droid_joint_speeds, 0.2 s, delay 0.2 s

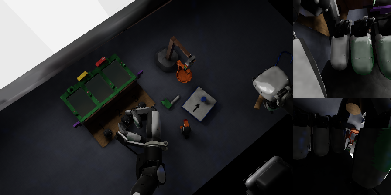R joints -75 -32 14 -113 -69 80, 240 -288 90, 5 25 -97, -96 28 3, 19, tips 30 95 69, 32 49 73, 19 75 5, 35 73 -7, 50 72 -24. L joints 51 -80 63 150 39 -2, 474 109 27, 58 27 -77, 42 -91 0, 28, tips 39 -105 66, 38 -51 69, 19 -76 8, 34 -74 -5, 46 -74 -24. Camera 274 178 1218, 17 -14 -97, -62 -78 0

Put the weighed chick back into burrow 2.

[0.00, 0.00, 0.00, 0.00, 0.00, 0.00, 1.00, 0.000, 0.000, 0.000, 0.000, 0.000, 0.000, 0.000, 0.000, 0.000, 0.000, 0.000, 0.000, 0.000, 0.000, 0.000, 0.02, -0.04, 0.04, 0.04, 0.03, -0.03, 1.00, 0.000, 0.000, 0.000, 0.000, 0.000, 0.000, 0.000, 0.000, 0.000, 0.000, 0.000, 0.000, 0.000, 0.000, 0.000]
